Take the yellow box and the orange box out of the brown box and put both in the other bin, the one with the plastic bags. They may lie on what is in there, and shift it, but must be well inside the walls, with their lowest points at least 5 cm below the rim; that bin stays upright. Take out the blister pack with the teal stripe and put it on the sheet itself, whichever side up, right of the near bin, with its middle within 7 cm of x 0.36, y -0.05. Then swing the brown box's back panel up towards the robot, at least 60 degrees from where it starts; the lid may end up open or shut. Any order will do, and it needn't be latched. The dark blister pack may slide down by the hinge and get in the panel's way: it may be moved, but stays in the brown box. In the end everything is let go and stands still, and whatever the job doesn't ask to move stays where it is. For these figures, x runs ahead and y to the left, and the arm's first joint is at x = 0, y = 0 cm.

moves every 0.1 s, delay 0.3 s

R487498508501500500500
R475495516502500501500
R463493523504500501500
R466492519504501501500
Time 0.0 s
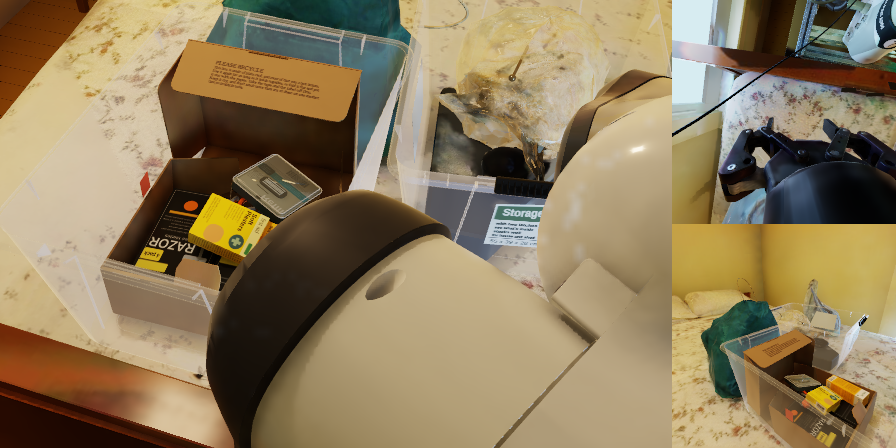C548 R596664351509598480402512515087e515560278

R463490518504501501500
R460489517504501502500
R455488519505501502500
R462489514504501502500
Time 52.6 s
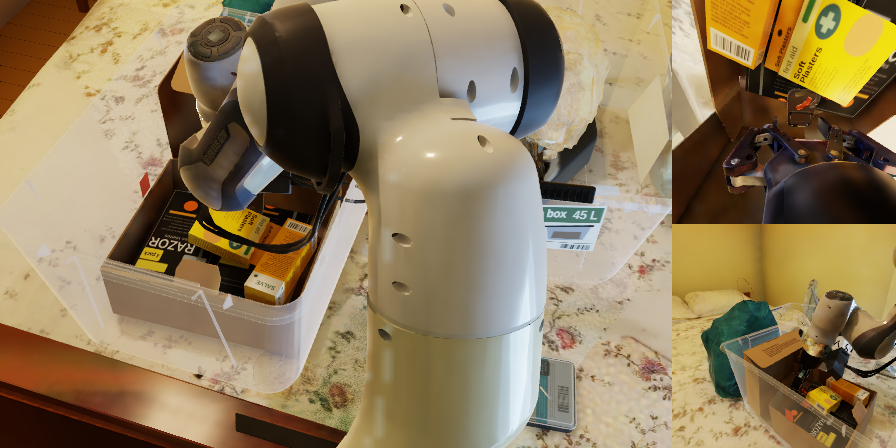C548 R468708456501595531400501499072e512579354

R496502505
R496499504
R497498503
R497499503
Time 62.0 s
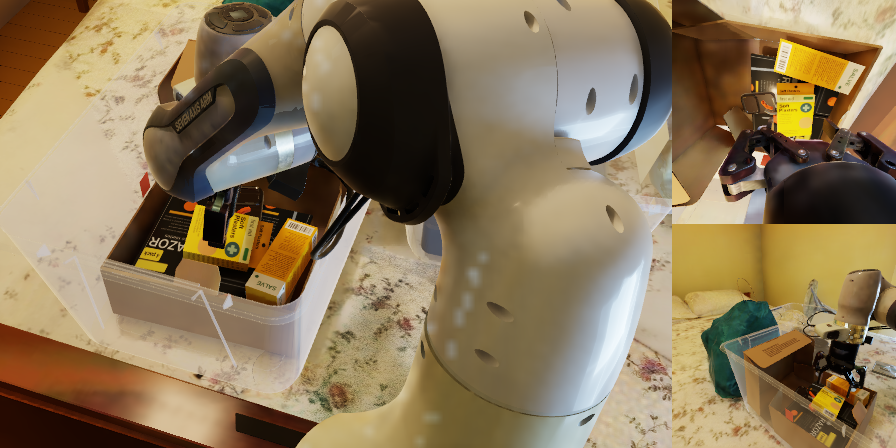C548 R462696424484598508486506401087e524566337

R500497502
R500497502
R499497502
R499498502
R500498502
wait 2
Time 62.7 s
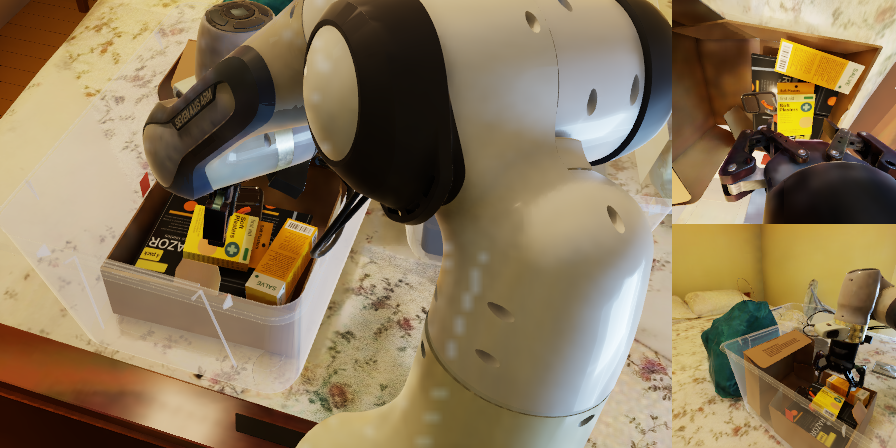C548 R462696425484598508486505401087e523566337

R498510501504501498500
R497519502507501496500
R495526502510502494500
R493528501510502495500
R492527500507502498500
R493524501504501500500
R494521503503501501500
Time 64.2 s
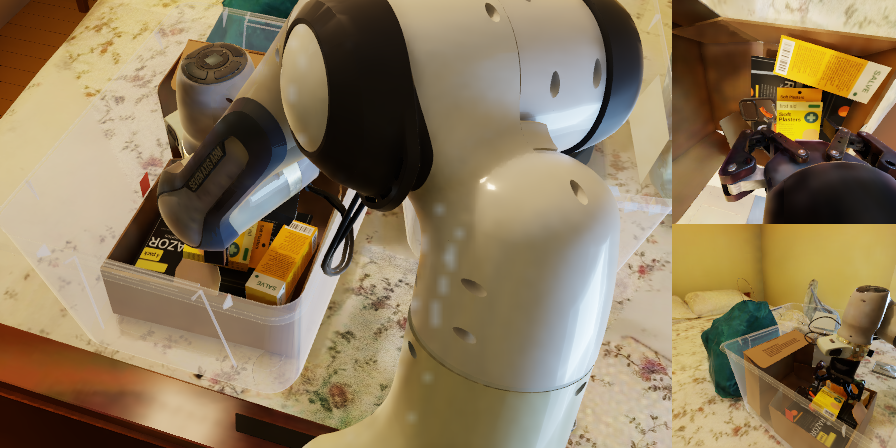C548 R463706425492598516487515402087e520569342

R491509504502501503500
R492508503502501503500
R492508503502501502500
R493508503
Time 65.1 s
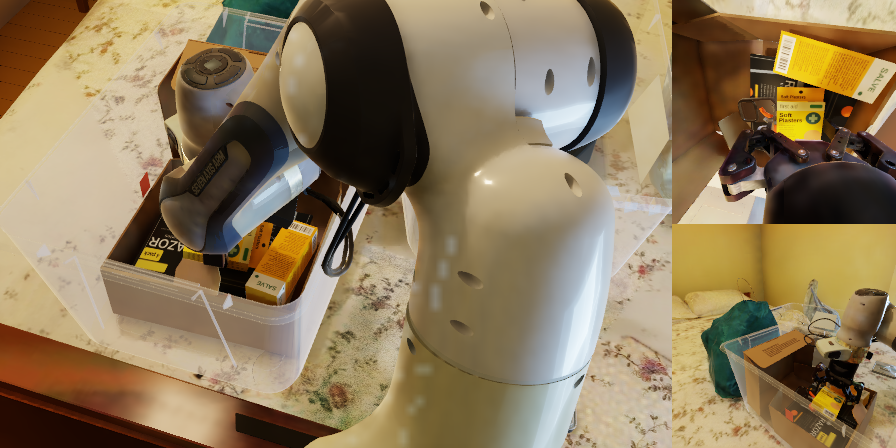C548 R462707426492598517486515402085e520570343

R493509502501500502460
R493509502501500502460
R493509502
R493509502
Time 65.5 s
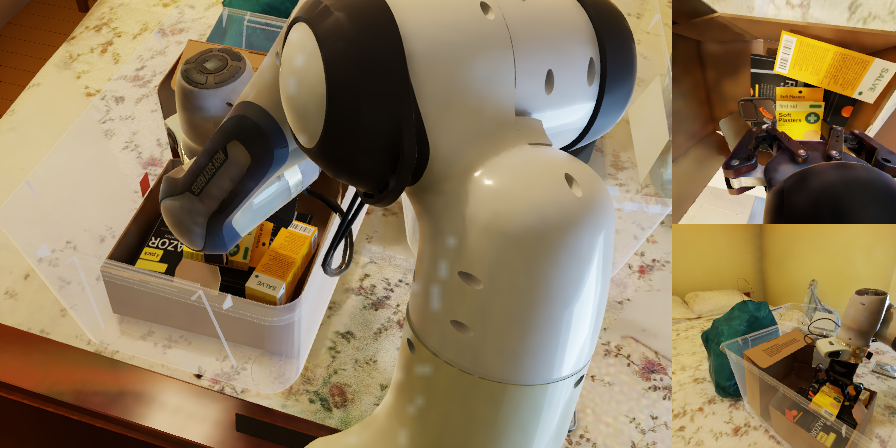C548 R462707426492598517486515402076e520570343

R493508502
R494508502
R495508502
R495508502
R495508502
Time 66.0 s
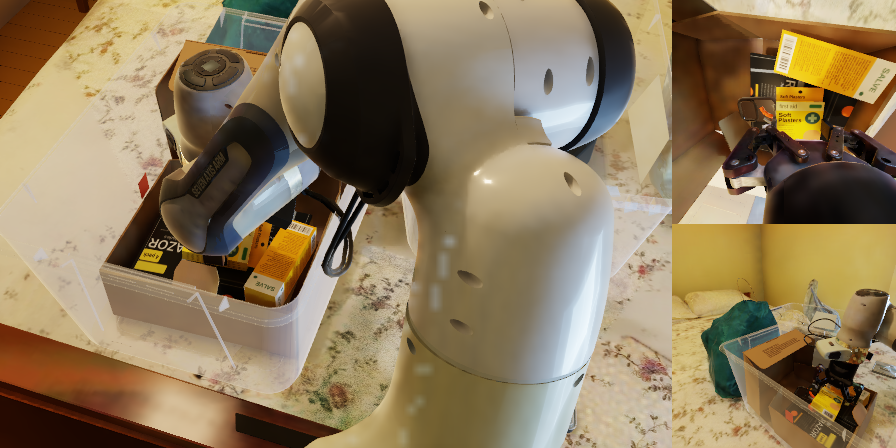C548 R462707426492598517487516402076e520570343

R495508502
R495508502
R495508502
R495507502
R495507502
R495507502501501502514
R495507502501501502512
R495507502501501502512
R496507502500501502505
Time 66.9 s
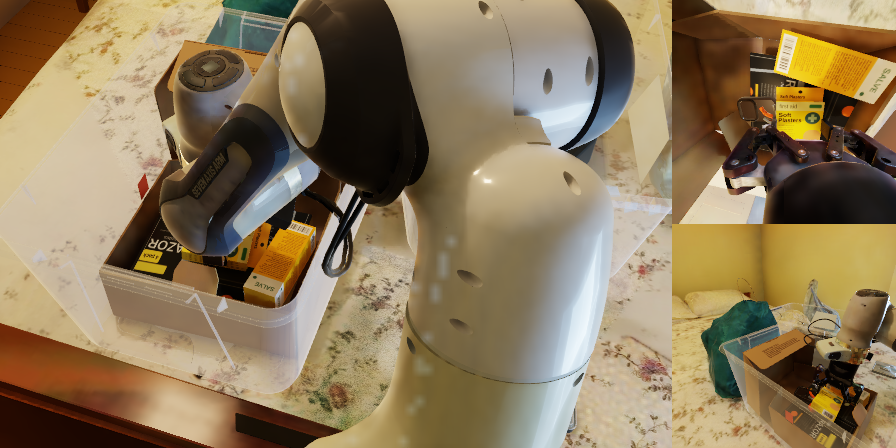C548 R462707426492598517487516402076e520570344

R497504502
R497502502
R498501502
R498501502
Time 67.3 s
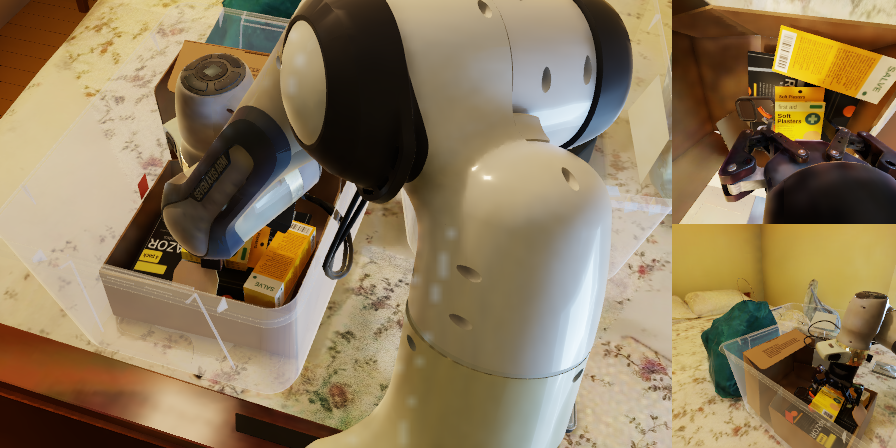C548 R461709426491598517486516402088e520571345

R498501501
R498502501
R498502501
R500500500494500501500
R502498500487499502500
R502501499487499502500
R500504501491499502500
R498507500495499502500
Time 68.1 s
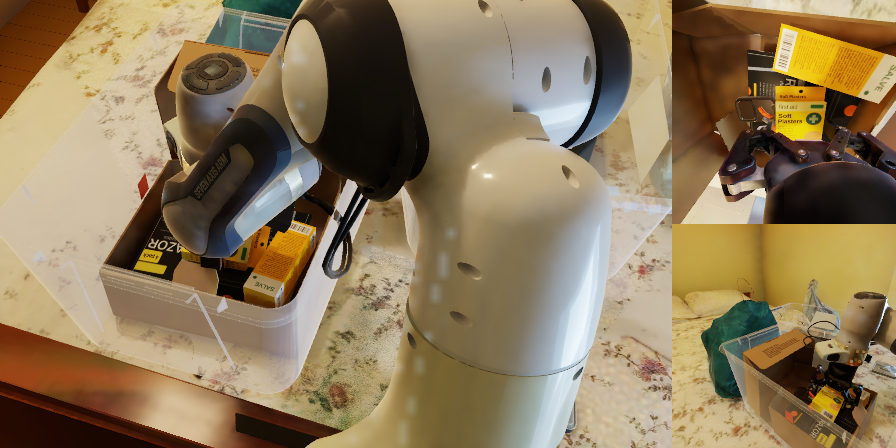C548 R461709426491598515486514402088e521571345

R496507496496499502500
R496504496497498501500
R497501497497498501500
R498500498
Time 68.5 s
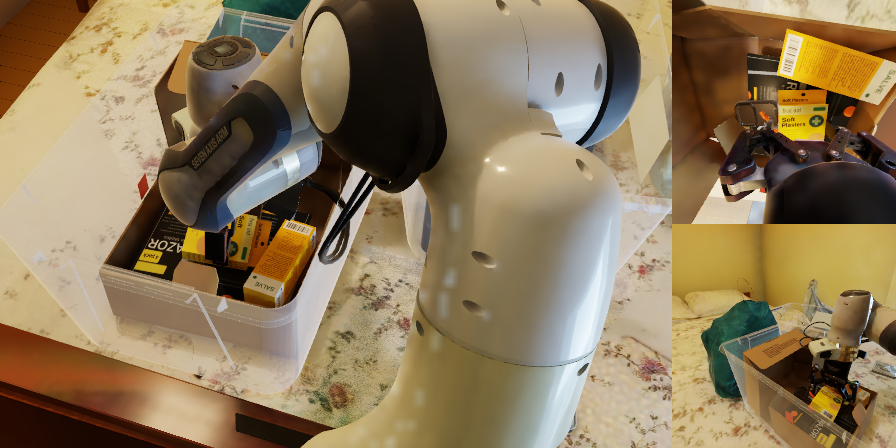C548 R462709427490599508485507401088e523573348

R498499497
R499499497
R499500497
R499500497
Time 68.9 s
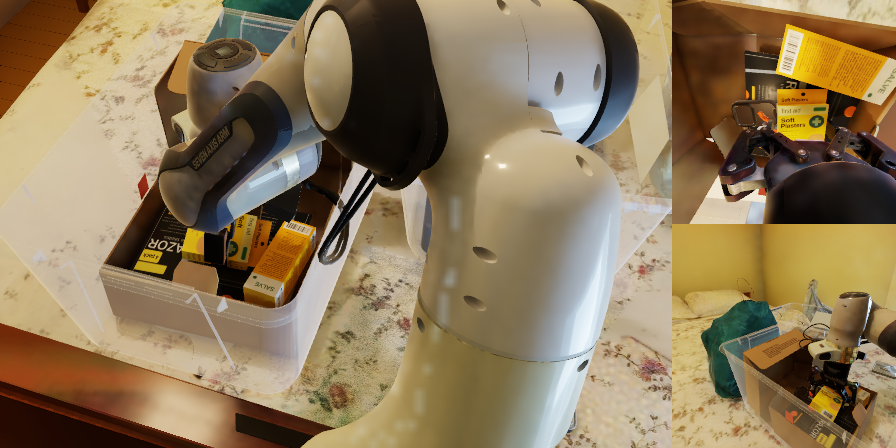C548 R462710427490599507486506401088e523574349

R499500496498499500460
R499500496498499500460
R499499496498499500460
R499500496498499500460
R499500496498499500460
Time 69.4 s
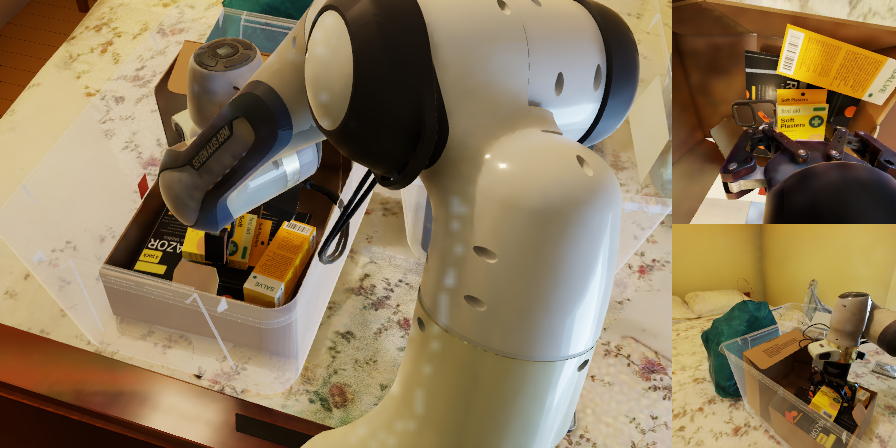C548 R462710427489599507486506401081e523574349

R499500497498499500460
R499500496
R499500496
R499500496
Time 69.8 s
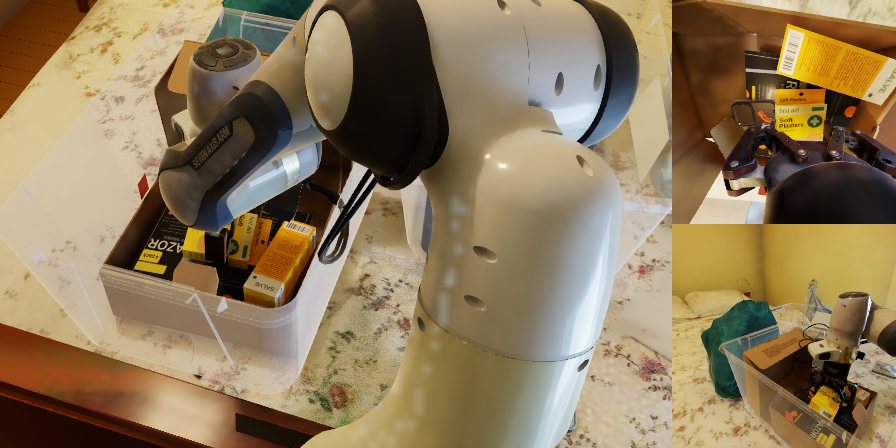C548 R462710427489599507486506401079e523574349

R499500496
R499500496
R499500497
R499499498
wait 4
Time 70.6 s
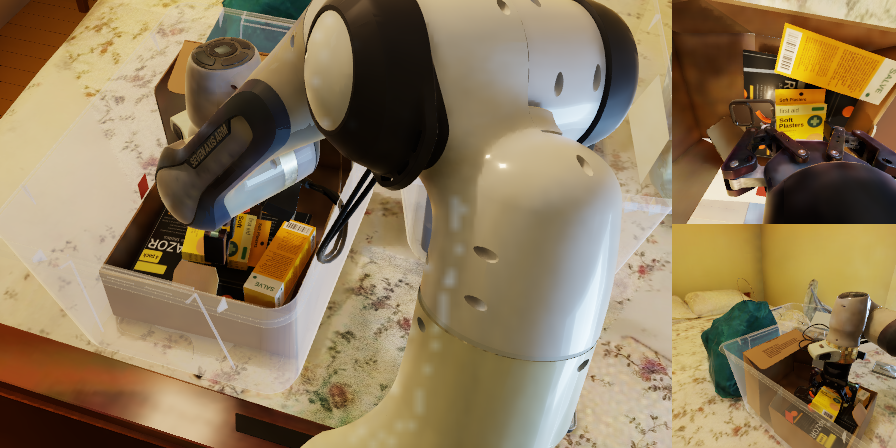C548 R462710426490599506487504401079e523574349

R499485501
R498470501
R498448502
R502430502
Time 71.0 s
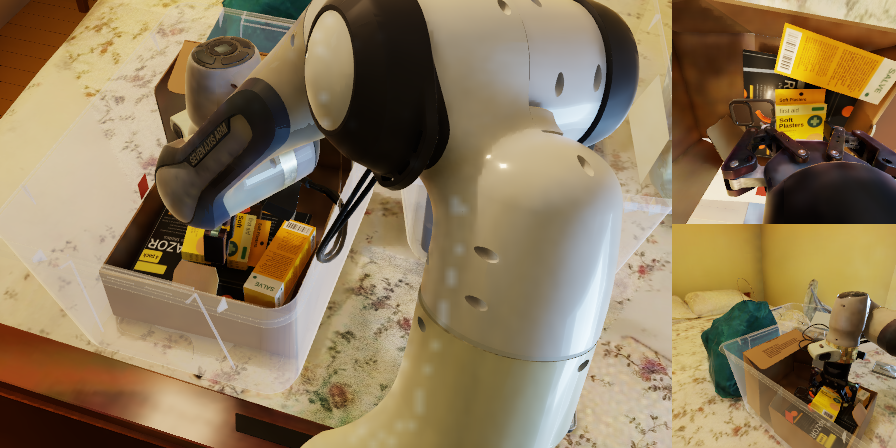C548 R461710426489599505487504401079e523573348

R506418501502500497490
R509414500503500496490
R511414498503501496490
R513415498503501496490
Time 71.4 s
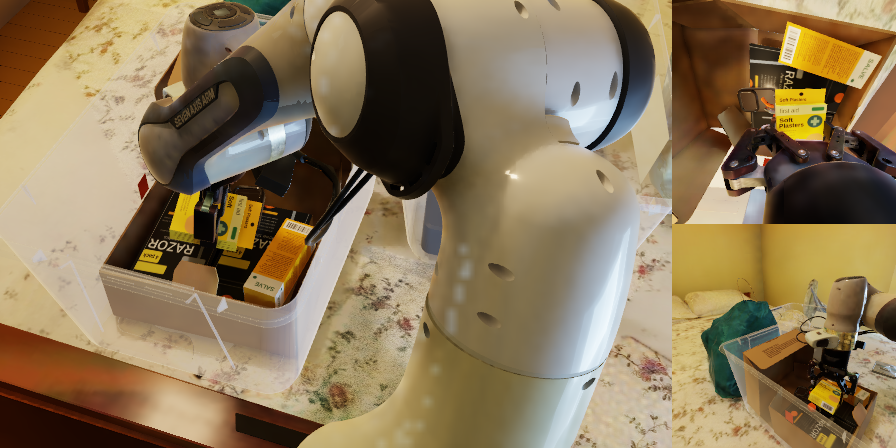C548 R459698427486599503487501401078e524570343

R523418500502501496490
R531421502502501496490
R548432506501504495490
R561443509500507494490
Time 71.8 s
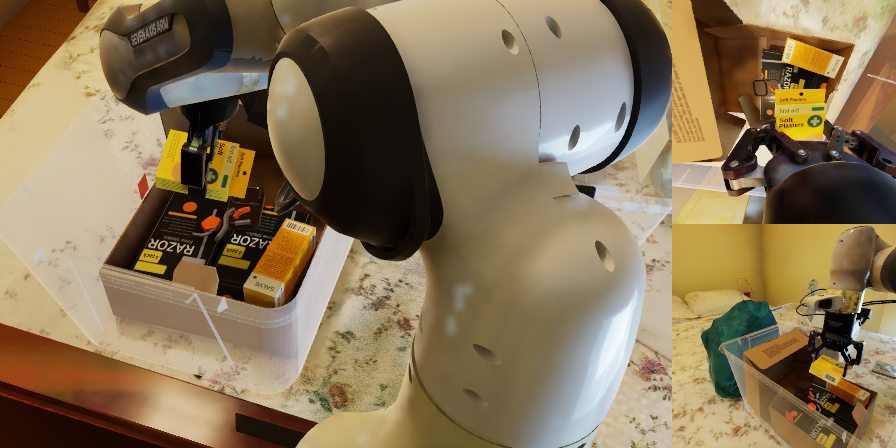C548 R458673428486599503487501401078e519563328

R566462510499508495490
R564476510498508496490
R559487509498508497490
R543492506499507497490
